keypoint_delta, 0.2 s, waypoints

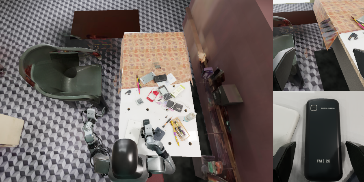R 90 1107 148, -7 75 66, 100 2 8, 67. L -262 967 281, 21 30 93, 98 -3 -21, 82. Camera 1122, 1 92 39, 100 -1 0

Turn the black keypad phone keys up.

R501504499506500502497499500 L500500500
